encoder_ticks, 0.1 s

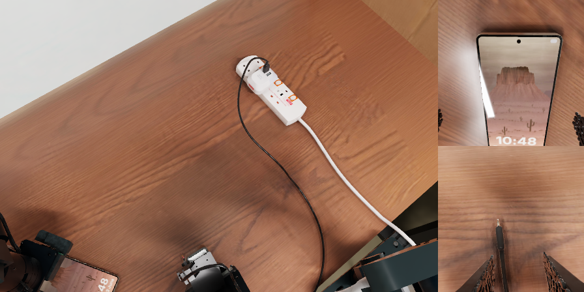R joints 72 97 43 -20 42 68, 204 -3 49, 69 -4 -72, -1 -100 5, 38. L joints -4 115 83 -59 0 -37, 361 236 68, -2 1 -100, 54 -84 -2, 103. Camera 151 -1 781, 31 -23 -92, -59 -80 0
2871,3152,2537,1823,2523,2817,38,2003,3352,2988,1374,2043,1632,103

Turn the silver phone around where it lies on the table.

2878,3163,2562,1816,2525,2833,37,2010,3364,3012,1368,2050,1621,103
